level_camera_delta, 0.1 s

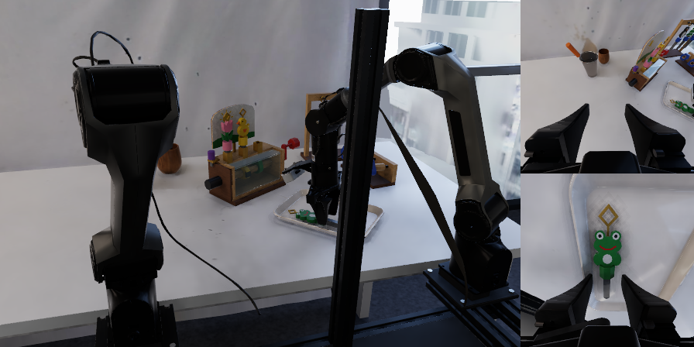R 156 494 908, 9 99 -7, 52 1 85, 47. L -246 291 842, -1 65 76, 100 -1 2, 60. Camera 528, 0 40 92, 100 0 0

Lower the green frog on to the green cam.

R497514500501500502501 L500500500500500500501
